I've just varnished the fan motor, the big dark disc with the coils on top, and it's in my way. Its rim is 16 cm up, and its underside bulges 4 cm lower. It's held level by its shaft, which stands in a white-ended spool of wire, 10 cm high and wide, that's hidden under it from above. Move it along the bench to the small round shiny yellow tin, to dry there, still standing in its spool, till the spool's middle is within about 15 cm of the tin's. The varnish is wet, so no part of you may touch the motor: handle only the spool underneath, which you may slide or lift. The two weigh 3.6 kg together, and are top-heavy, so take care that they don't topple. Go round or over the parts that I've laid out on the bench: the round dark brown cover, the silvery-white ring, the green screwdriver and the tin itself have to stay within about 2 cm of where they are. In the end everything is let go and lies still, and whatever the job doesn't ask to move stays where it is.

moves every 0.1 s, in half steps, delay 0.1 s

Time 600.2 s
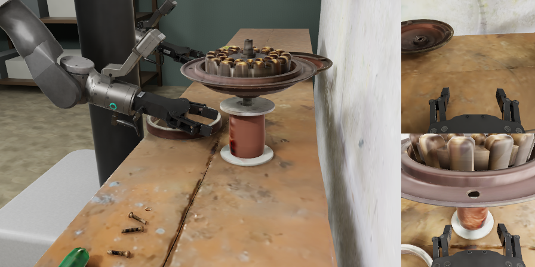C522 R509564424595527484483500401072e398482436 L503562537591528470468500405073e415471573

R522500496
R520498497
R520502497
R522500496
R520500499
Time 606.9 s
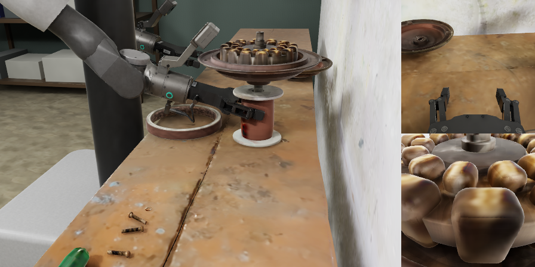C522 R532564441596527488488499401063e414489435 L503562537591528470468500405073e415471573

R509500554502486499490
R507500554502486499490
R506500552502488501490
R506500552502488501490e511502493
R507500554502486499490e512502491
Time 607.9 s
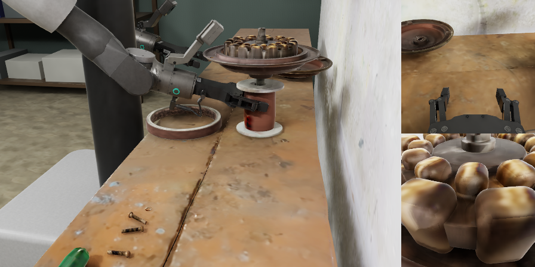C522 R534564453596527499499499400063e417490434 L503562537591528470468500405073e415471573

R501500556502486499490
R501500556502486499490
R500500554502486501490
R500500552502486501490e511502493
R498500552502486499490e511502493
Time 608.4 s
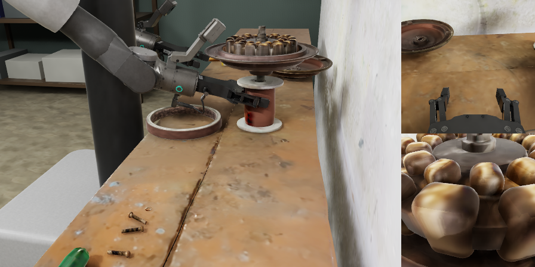C522 R535564460596527505505499400063e418490434 L503562537591528470468500405073e415471573

R498498552500486500490
R499500550500488500490
R499500548502488499490
R497500551502488501490
R496500553502486501490
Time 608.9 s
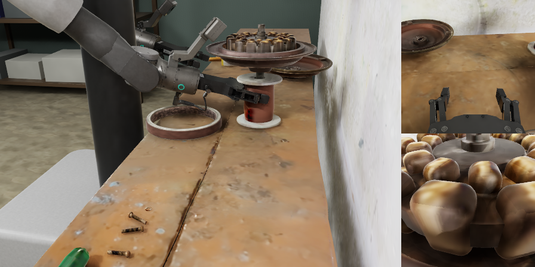C522 R535564465596527509510498400063e420490434 L503562537591528470468500405073e415471573

R495500557502486501490
R495500557502486499490
R494500554502486499490e511502495
R493500552502486501490e511502493
R493498550502486501490
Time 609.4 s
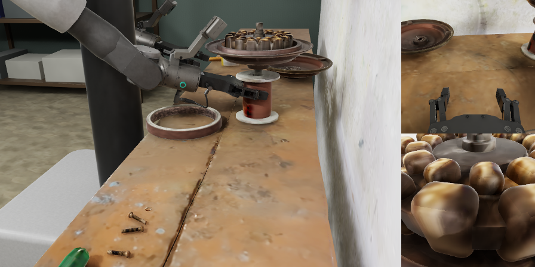C522 R535564472595527516516499401063e421491434 L503562537591528470468500405073e415471573

R492500548502486499490
R492500548502486499490
R493500550500486500490
R492500554501486502490
R490500555502484501490
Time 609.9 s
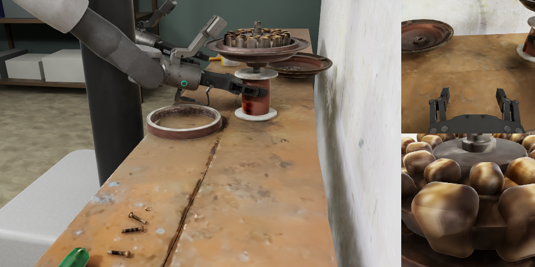C522 R535564477594527521522498402063e423491433 L503562537591528470468500405073e415471573

R488500553502484501490
R487500551502486501490
R489500551502486499490
R488500553502486499490
R488500553502486501490
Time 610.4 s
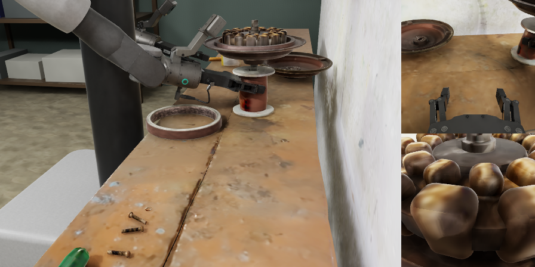C522 R534564483593527527528498404063e424491433 L503562537591528470468500405073e415471573

R485500552502484501490e511502493
R487500549501484502490e512502492
R486498545500484500490
R485500544502486499490
R486500545502484499490
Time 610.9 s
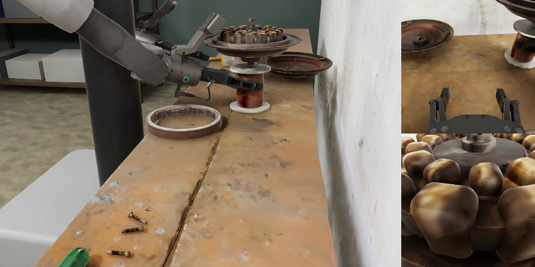C522 R532564490590527534536499407063e425491433 L503562537591528470468500405073e415471573

R484500548501482502490
R483498550501482502490
R480498549502482499490
R482500547502482499490
R483500544500482500490
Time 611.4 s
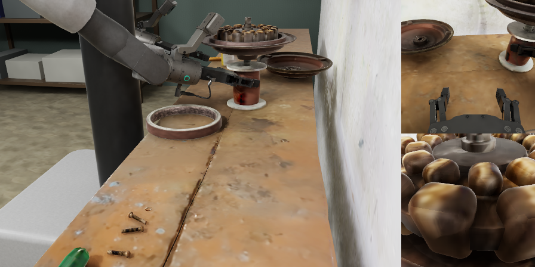C522 R531564496587527542543499410063e427492432 L503562537591528470468500405073e415471573

R481500545500482500490
R479500545501482502490
R480500534502488501490
R482500532502488499490
R482500534502486499490e511500493
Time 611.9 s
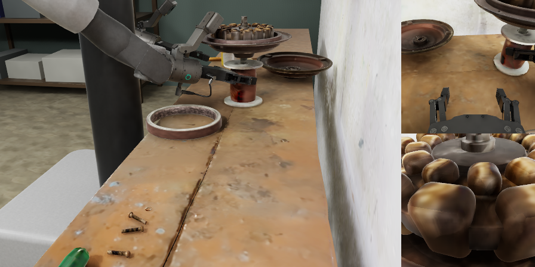C522 R529564500583527548551499414063e428492432 L503562537591528470468500405073e415471573

R483500536501486502490e511500493
R480500534501488502490
R480500532500488500490
R480500534502488499490
R482500532502490501490
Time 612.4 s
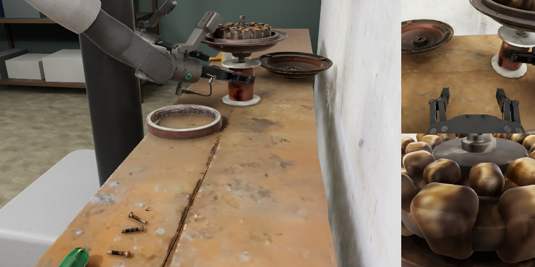C522 R528564503581527552555498416063e429492431 L503562537591528470468500405073e415471573

R482500532501492502490
R480500532501492502490
R478500535502492501490
R478500535502492501490
R480500532502492501490
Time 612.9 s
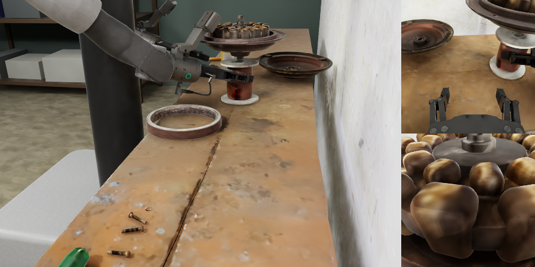C522 R527564505580527554556499417063e430492431 L503562537591528470468500405073e415471573

R480500532501492502490
R480500532501492502490
R478500533502492501490
R478500533502494501490
R478500533502494501490
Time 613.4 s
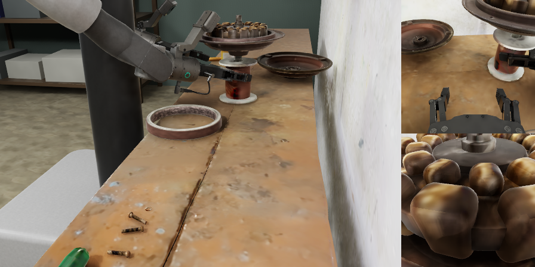C522 R526564507580527554557499418063e430492432 L503562537591528470468500405073e415471573

R478500533502494499490e508500500
R480500532500494500490e508500498
R483500528501492502490
R485500521501492502490
R486500518502492499490
